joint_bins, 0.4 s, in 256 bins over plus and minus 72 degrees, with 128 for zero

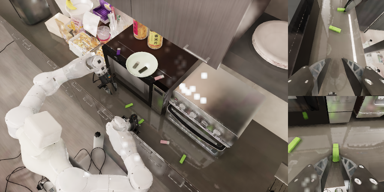R joints -20 -47 0 -113 120 8 -75, 479 -103 12, 61 -4 -79, -7 -100 0, 17. L joints 22 -49 -27 -62 -11 17 -83, 521 178 39, 1 -50 -87, -100 -3 0, 33. Camera 123 -486 1242, 37 35 -86, 69 -72 0

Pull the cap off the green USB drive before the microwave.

130 130 129 122 130 130 126 0 128 128 128 127 128 129 128 112
